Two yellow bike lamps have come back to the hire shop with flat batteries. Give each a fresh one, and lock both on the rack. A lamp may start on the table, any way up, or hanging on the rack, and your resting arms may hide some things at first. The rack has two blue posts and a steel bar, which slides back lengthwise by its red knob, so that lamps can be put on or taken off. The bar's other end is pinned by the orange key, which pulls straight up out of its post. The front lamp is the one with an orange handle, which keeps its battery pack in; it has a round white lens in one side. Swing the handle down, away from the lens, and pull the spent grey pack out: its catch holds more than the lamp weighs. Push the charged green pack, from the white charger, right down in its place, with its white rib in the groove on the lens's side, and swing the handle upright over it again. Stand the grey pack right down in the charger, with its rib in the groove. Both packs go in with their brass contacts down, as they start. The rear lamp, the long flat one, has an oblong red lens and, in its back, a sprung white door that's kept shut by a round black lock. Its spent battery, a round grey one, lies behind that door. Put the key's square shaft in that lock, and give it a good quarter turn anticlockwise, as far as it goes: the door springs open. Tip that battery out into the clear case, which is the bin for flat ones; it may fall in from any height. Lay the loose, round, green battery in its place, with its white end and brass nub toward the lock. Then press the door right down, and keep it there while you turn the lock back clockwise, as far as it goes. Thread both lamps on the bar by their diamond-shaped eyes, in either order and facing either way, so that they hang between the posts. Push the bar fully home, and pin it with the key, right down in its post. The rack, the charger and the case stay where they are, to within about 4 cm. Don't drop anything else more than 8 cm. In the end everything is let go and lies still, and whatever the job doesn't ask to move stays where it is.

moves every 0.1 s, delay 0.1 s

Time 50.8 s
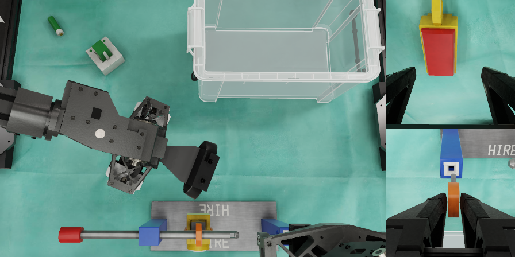C579 R537612233499600500400499499009 L474650271481598508464500407063

L501522505
L500512503
L499505504
L499502503
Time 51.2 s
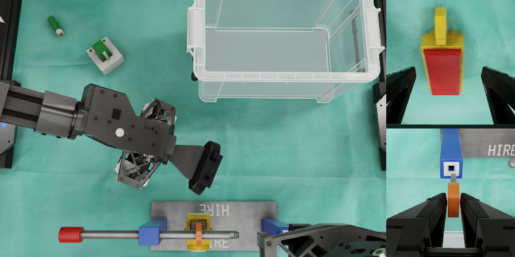C579 R537612233499600500400499499009 L475657271480598507462499407063

L499501504
L498501504
L499501503
L499501503
hold
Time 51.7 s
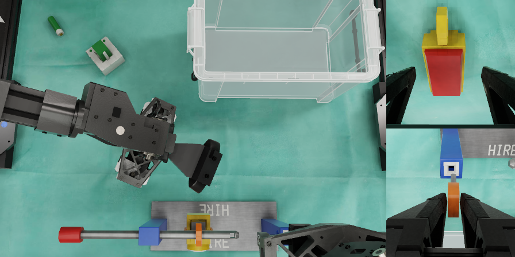C579 R537612233499600500400499499009 L474657272479598506463498407063

hold
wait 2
L499505502
L498510504
L497519505501500500500
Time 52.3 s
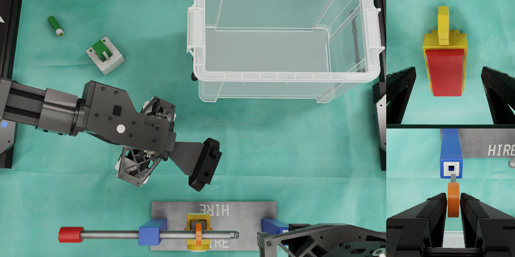C579 R537612233499600500400499499009 L474658272479598506463498407063

L495524505
L495522504
L496518503
L497511502
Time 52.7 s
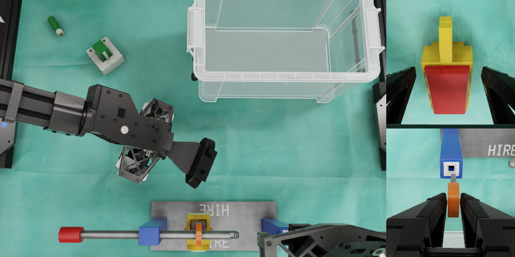C579 R537612233499600500400499499009 L472666274479598507463498407063

L499504501
hold
hold
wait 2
L500500501500500499469
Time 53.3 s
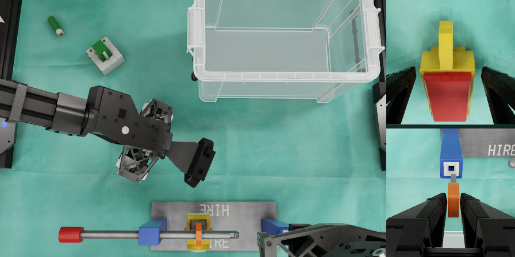C579 R537612233499600500400499499009 L472667274479598507463499407063

L500500500500500500469
L500500500500500500480
L501499500500500500489
L501499500500500499489
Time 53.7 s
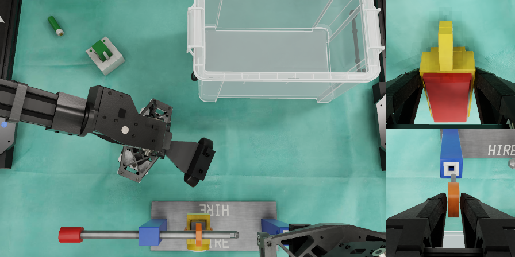C579 R537612233499600500400499499009 L472667274479598507463499407043

L501499500500500500489
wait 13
R499497504500502504492 L500491499500500499490
R497494509500504508492 L500482499
R495488518500508518492 L509470497498497484490
R493484527499511525492 L517460495495494470490
R492479533497513532492 L522458493492491460490
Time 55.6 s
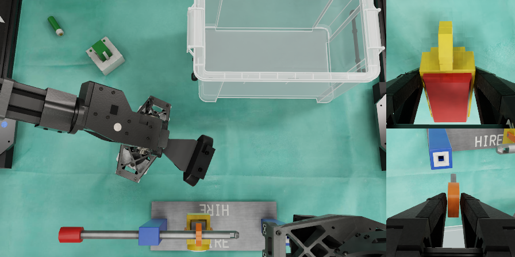C579 R536607238480598500402480508009 L475660274493600505466502406043

R490478538495514536492 L522461493490490457490
R488476542493514538492 L523463493488490457490
R487475544492513538492 L524462493487490456490
R487476545491511536492 L524462493487490458490
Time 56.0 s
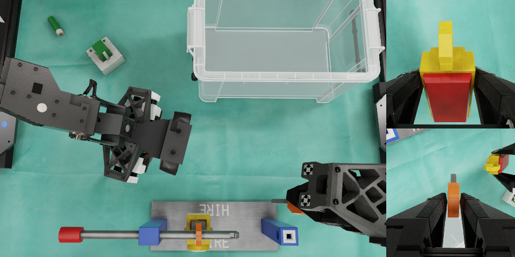C579 R533597252439579499424442528009 L484647271543590494480503402043

R487477543491509534492 L523462493487491460490
R484486534493506526492 L521464493487493465490
R481496525495504519492 L519466494488494468490
R481507513498502509492 L516471494489495473490
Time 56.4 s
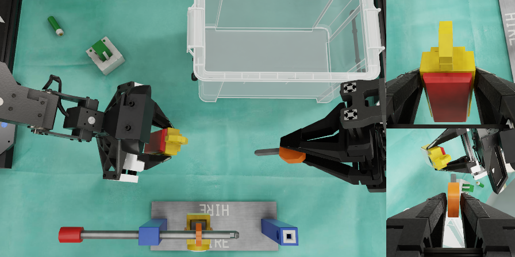C579 R528589265415552499452423542009 L493635269578562489491494401043

R482512505500500503492 L513475495490496477490
R489514500 L518467492487497471490
R494512499 L522460490484497464490
R497511499 L525457488482498460490
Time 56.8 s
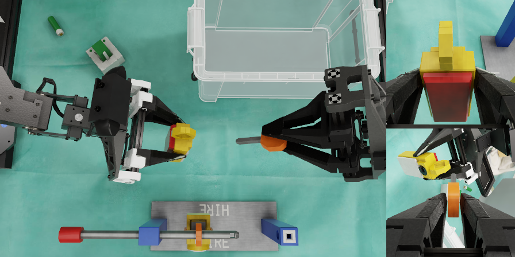C579 R525590266413549499455421542009 L499624268593535488494483402043

R498510500 L523458488481498460490
R498510499 L519464488484500465490
R498510499 L517465489487501469490
R499508500 L512473491490501477490
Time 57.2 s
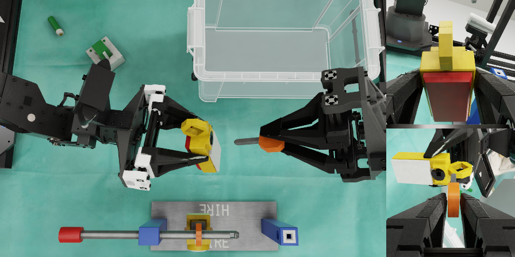C579 R524592266413550499455421542009 L508609266598486489484466407043

R500505500 L508480492493501482490
R500503500 L504488493497501489490
L501493495499501494490
L500497495
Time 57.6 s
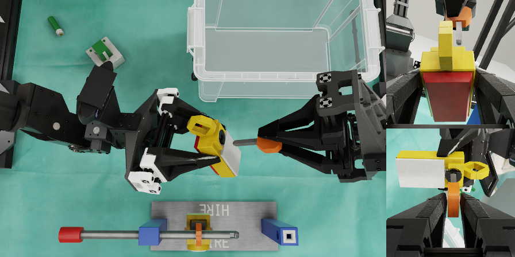C579 R524593266414550499454422542009 L510605265595472490479463410043

L499496495
L499498495
L499497494
L499498496
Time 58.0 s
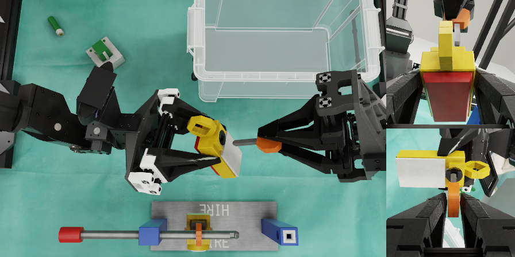C579 R524593266414550499454422542009 L510604265595470490479463410043

L499499498
hold
hold
hold
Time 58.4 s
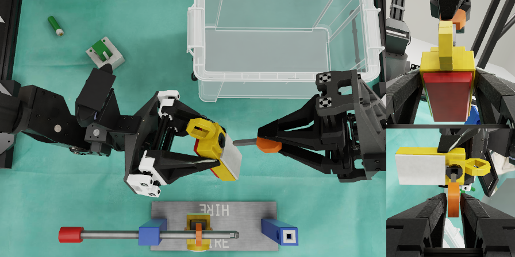C579 R524593266414550499454422542009 L510604264595470489478463410043

hold
R499500502500501500492
R499501504
R494504504
R489506502
R491505501
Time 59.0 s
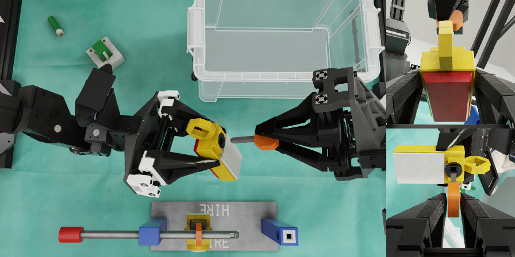C579 R522594267414551500454422543009 L510604264595470489478463410043

R495501501
R498498500
R499497500
R499497500
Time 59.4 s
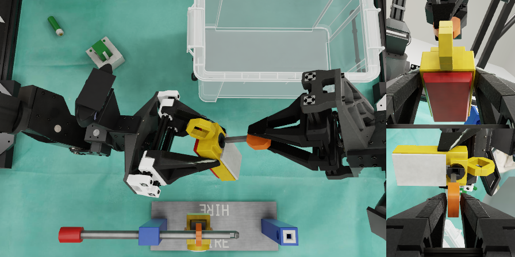C579 R521595268414551500454422543009 L510604264595470489478463410043

R499497499
R497498499
R495499500
R493500499
R492501500
R491501500
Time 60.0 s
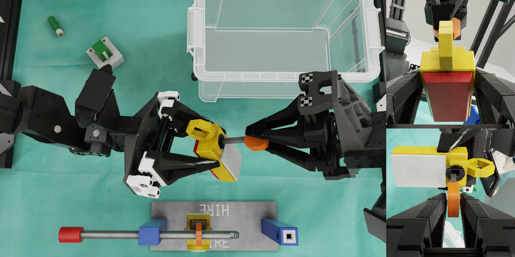C579 R520596267414550500454422542009 L510604264595470489477463410043

R491504501
R494502502
R497500501
R498499502
